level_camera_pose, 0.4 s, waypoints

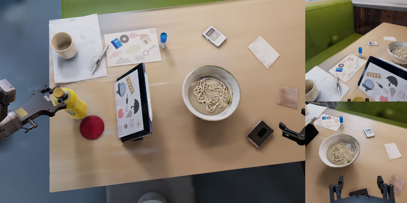R 389 691 142, -41 57 71, 87 -1 50, 71. L -276 725 228, 60 47 65, 74 0 -68, 30. Camera 965, 0 96 27, 100 0 0
R597673285459557571587499550071 L431681307560547565574500432030

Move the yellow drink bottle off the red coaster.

L419683323545547576586500449010
